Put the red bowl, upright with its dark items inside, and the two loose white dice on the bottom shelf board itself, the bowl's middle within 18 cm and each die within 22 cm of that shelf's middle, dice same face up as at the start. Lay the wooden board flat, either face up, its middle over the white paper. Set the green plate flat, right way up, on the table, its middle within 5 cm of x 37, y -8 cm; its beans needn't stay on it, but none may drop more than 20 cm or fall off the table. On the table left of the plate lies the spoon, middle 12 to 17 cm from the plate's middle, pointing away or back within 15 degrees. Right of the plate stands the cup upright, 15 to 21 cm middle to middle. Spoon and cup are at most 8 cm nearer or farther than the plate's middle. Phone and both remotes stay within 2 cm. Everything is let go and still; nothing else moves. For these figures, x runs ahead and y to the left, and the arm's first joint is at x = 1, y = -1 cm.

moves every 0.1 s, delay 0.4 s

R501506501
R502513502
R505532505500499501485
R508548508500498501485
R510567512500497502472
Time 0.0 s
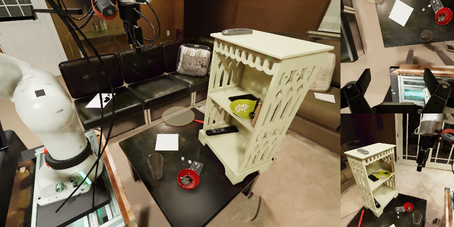C536 R462547425494598520544521413088e383480324

R510580514500496503482
R509587514500496503474
R509590513500495502481
R507590510499495501484
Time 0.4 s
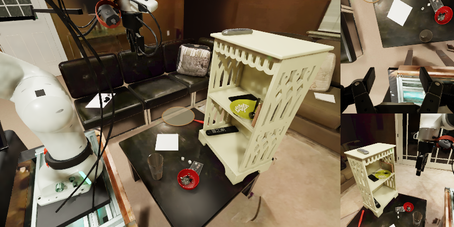C536 R464558425493598519544520412072e386478327

R505590508498495501493
R503589504497495500493
R502589502497496499500
R501590498496495498500
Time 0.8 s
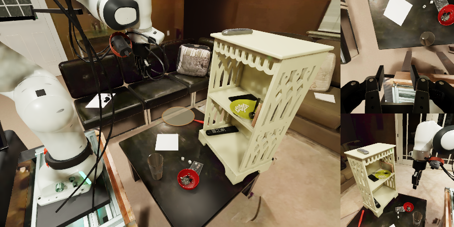C536 R466581427491598517546520413047e396474334

R500590495495495497500
R500590490494493496500
R500590487493493495500
R500589482493494495500
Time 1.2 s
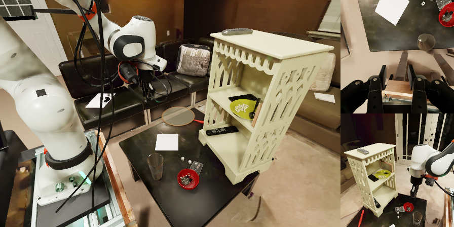C536 R467611426491599513549515414040e414472350

R499588479493494495500
R498587477493494494500
R499587478492493493500
R502584484493494493500
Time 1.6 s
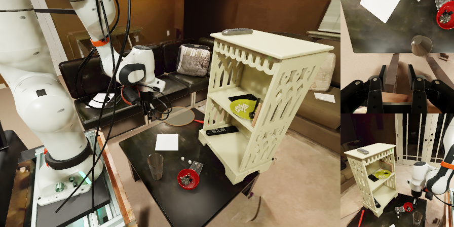C536 R467633421495600505556507418040e430476365

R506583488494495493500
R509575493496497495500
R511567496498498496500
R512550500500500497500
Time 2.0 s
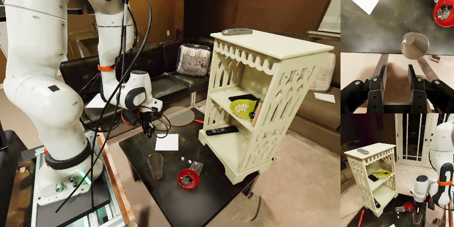C536 R464657412500600497562498421040e443490386

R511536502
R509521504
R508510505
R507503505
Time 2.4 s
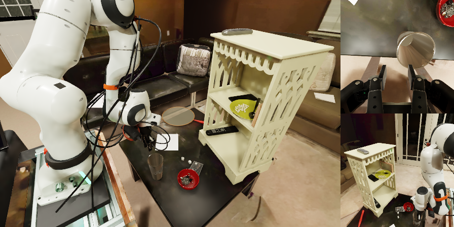C536 R464677408503600492565492424040e446508405

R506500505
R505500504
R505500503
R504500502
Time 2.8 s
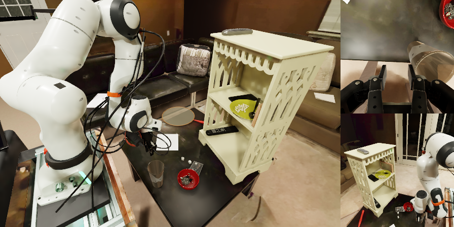C536 R465684408504600492565491425040e448516409

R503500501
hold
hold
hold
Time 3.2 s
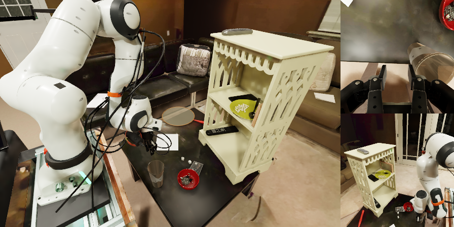C536 R466684409505600493565492424040e448517409

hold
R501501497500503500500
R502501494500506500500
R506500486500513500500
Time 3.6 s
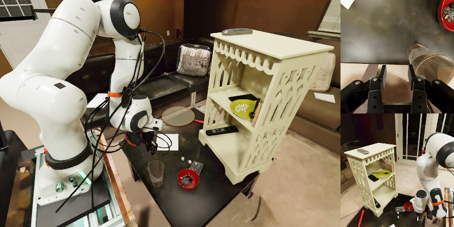C536 R467684409505600493564492424040e448517409

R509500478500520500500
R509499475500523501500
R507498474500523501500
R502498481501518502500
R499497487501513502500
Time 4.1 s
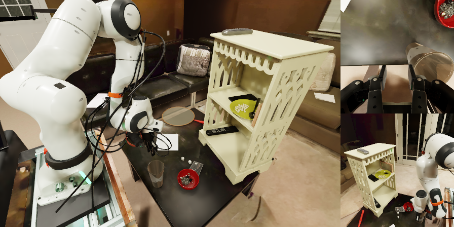C536 R469685406506600492555490417040e450517408

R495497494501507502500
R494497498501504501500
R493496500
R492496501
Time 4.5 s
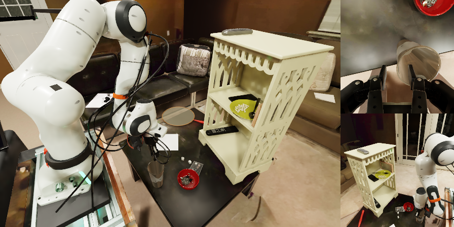C536 R472685400504599491539490408040e455518406

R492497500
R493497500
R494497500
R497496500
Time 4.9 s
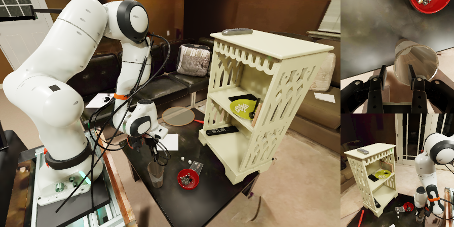C536 R473685399504600491535490407040e456518405

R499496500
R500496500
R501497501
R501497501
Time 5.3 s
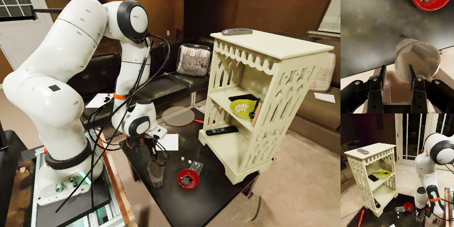C536 R471685399503600491535491407040e456518405

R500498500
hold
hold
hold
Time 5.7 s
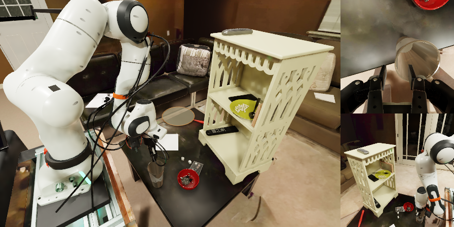C536 R471685399503600492534491406040e456517404

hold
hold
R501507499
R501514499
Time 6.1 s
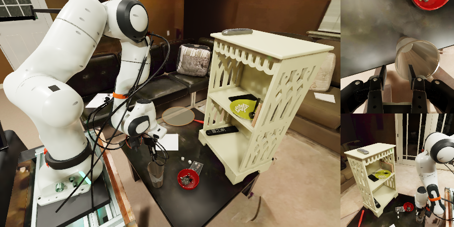C536 R471684399503600492534491406040e456517404

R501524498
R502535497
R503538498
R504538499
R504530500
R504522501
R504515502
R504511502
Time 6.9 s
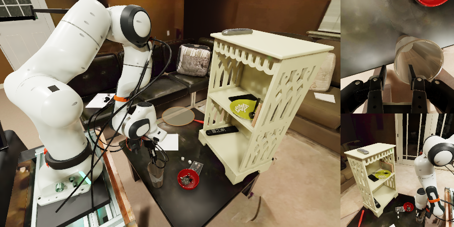C536 R470689398502600491534491406040e458521405

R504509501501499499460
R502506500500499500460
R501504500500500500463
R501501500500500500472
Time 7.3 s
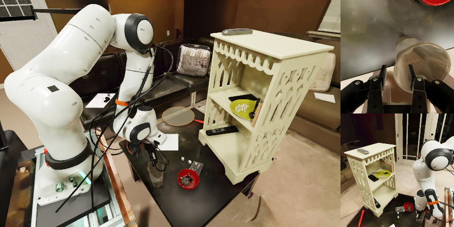C536 R470694398502600491534491406040e460527407

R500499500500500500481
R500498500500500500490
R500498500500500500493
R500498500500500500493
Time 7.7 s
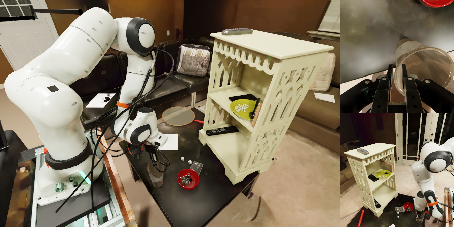C536 R471696398503600491534491406014e460529407

R500491500500500500493
R500485500
R500471500
R499458499
R498457497
R497460495
R496470493
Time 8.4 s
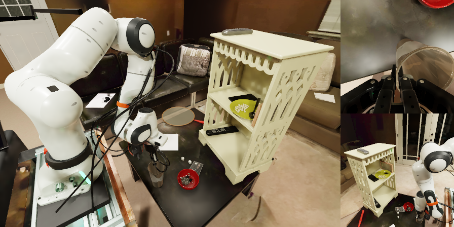C536 R471696398503600492534491407007e460528407

R496480492497500502493
R496487492497500502493
R497491492497500502493
R498492492497500502493
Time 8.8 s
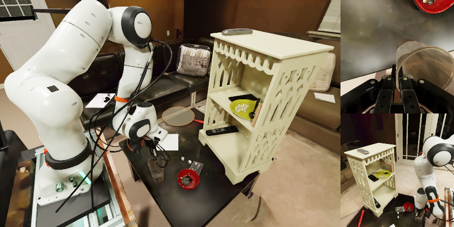C536 R472686400504600494535493406006e459521404

R498492493497501501493
R499492495
R499493497
R499496499
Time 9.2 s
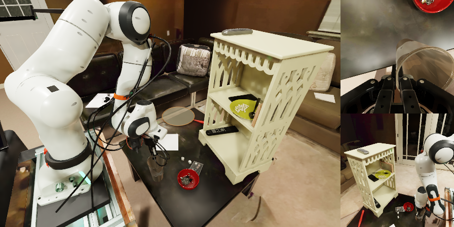C536 R471685399504600494535493407006e458518403

R499498500
hold
hold
R500502500
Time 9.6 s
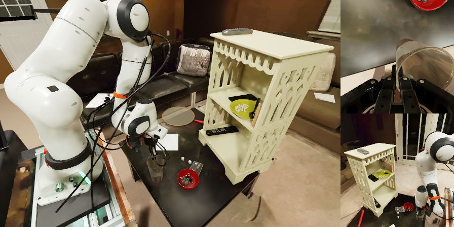C536 R471683398503600492534492406006e457516402

R500502500
R500502500
R500502500
R500502500
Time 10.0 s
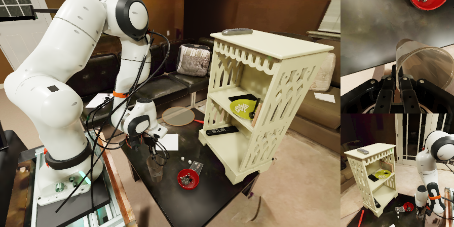C536 R471683398503600492535491407006e457515402

R500502500
R500502500
R505502495
R509502491
R523502477
R534502466
R548501452
R559501442502497502493
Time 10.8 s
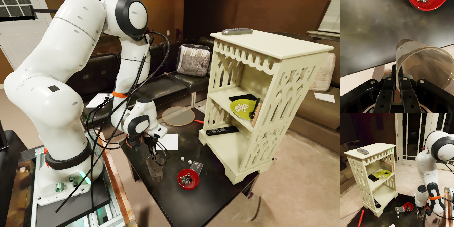C536 R472683397503600491534491406006e457515402

R565501439502497502493
R567501438503497502494
R565501441502497501493
R564500444502496501493
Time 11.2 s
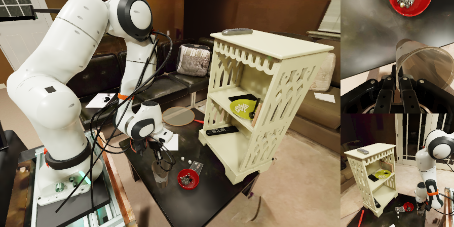C536 R483682384504599489532489406006e465515394

R556500452502496501493
R550501459502496501493
R537509472502496501493
R527518483502496501493
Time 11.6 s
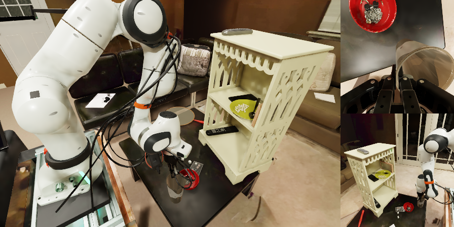C536 R502682364503599490531489406006e477515377

R516532494502496501493
R508544500502496501493
R504543503502496501493
R504538504502497501493
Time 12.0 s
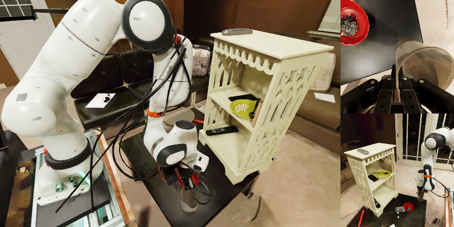C536 R515682351503599490531489406006e483517365

R506526504503497499494
R508516504503498498493
R508509504503499498493
R507506504504499498494
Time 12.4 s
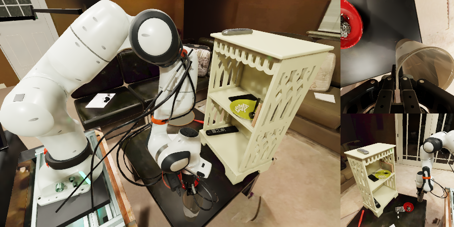C536 R515690350501599489533489406006e486523363

R506505504504499498527
R505505503504499498528
R504505502503499499527
R502504501502498499518
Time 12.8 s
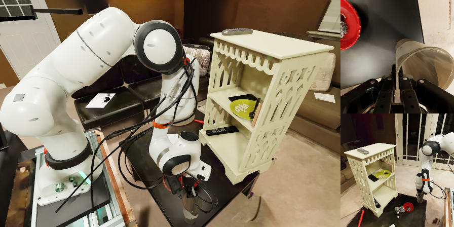C536 R515694350501599489534489407006e488527364

R501503501501498500510
hold
hold
hold
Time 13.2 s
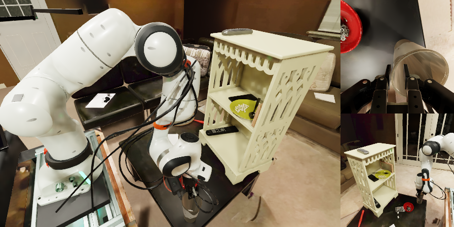C536 R516695351502600491533491406028e489528362

hold
hold
hold
R500492500
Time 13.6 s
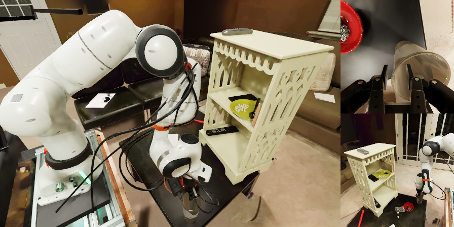C536 R517696351503600492534491407034e489529361

R499486500
R499470502
R498454503
R494449507499501500500
R489450511498503500500
R484468521497505500500
R480485531495508498500
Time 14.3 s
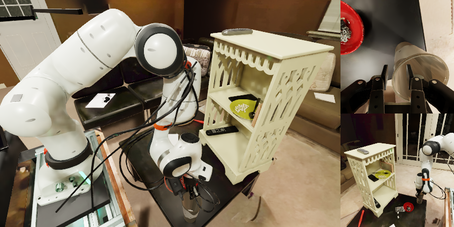C536 R518693352504600493535492407034e488526362

R478505545494513495495
R479518556493515491495
R481527563494516486495
R483532563494515481500
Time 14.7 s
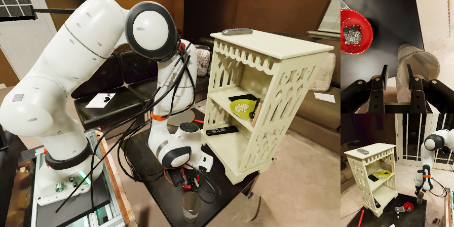C536 R518684358506600493533491406034e483519367

R489533560497513477500
R495531559499512473500
R501527554502509472500
R505523550505507472500
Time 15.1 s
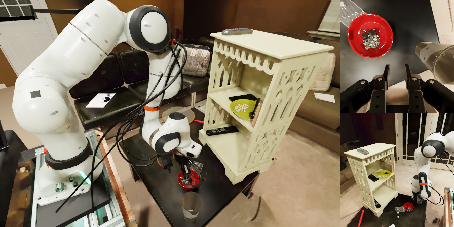C536 R510689378514598488519485403029e473525390

R514526539505505476500
R521530529505504480500
R530534516504503485500
R535536507503502489500
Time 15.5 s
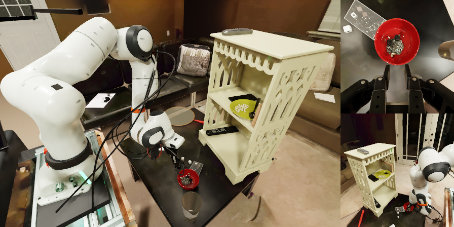C536 R506696394532594486508483402028e456540413

R533529502502502492500
R528522500502502493500
R520512502502502495500
R513505503502502496500
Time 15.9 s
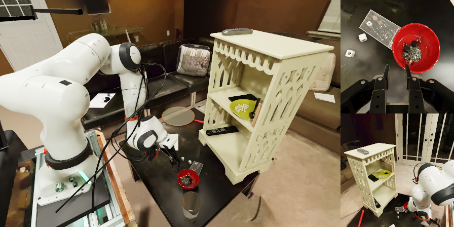C536 R508706403546588488503485401028e441556422

R510500503502503497500
R508497503502503497500
R507496502502503497500
R507496501502503497500
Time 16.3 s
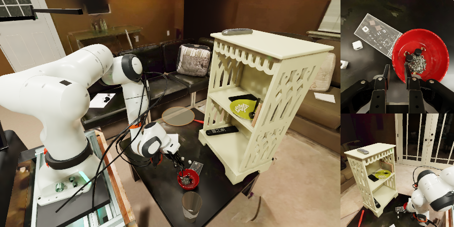C536 R514713403549586488503485401028e441566420

R505496500501502498500
R503497500
R501498500
hold
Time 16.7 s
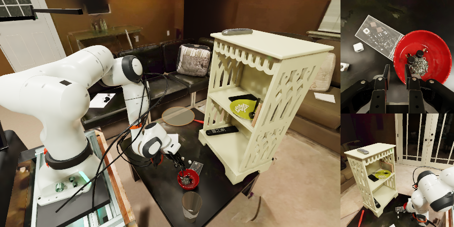C536 R515713403550586489502486401028e442567420

hold
hold
R503506500
R506511499
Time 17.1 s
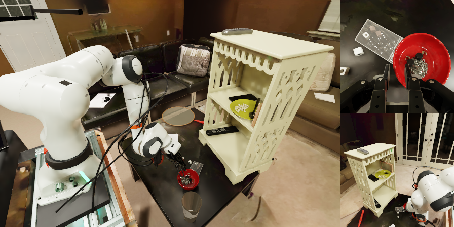C536 R516713403551585489500487401028e442568420

R512520498
R516527496
R516528496
R514527496
R510520497
R506513498
R504508499
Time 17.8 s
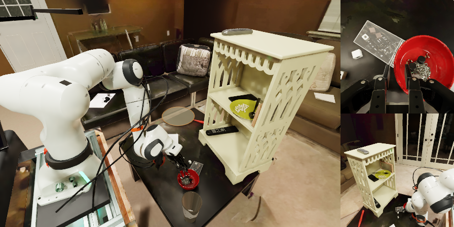C536 R519717403553584490501487401028e442573419

R502505499499502502500
R502504499499502503500
R501504498499502503500
R501503498499502502472
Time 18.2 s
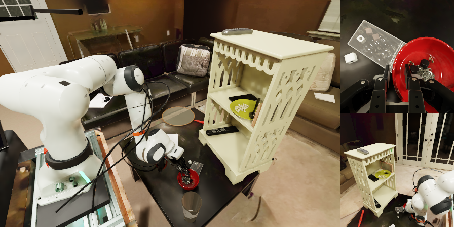C536 R521721402553584490502487401028e443577417

R501502498500501502472
R500501499500500501475
R499500500500500501484
R498500501500499501492
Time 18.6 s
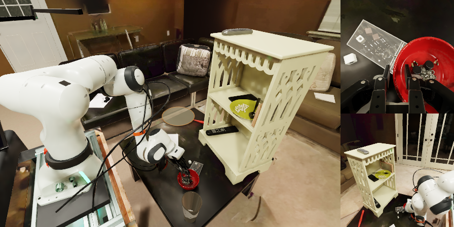C536 R522722402552585489500487401025e443578417

R497500502500499501492
R497494502500499501492
R497489502
R497478501
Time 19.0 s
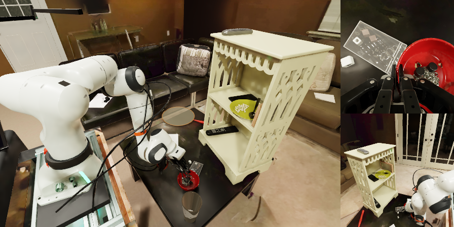C536 R522722402552585489499487401008e444577417

R497468500
R497466499
R496468499
R495476499
R495483498
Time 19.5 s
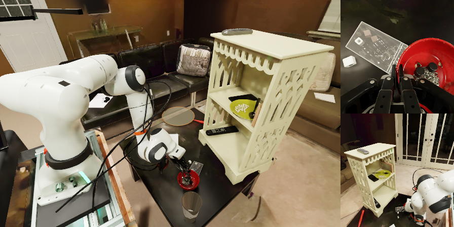C536 R522721402552585489500487401008e444576417

R495489498
R495491498
R496492499
R497492499
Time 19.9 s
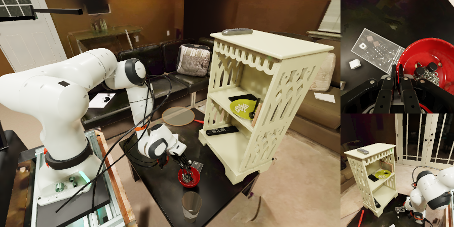C536 R523715403551585488499487401008e445570418

R498493500
R499494500
R499497500
hold
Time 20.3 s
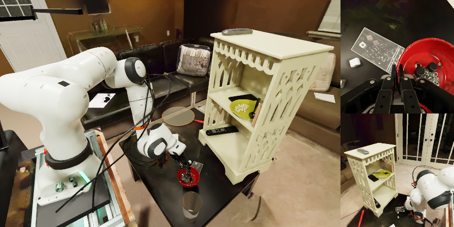C536 R522714402551585488500487401008e445568418

hold
hold
hold
hold
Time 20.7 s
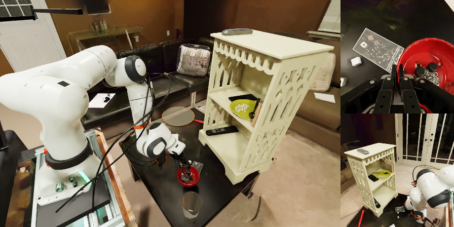C536 R521712402551585489500487401008e446567418

R506498502500498500492
R511494504500497500492
R527485509500494499492
R540475514500491499492
R556465520499487499492
R566459524500485500492
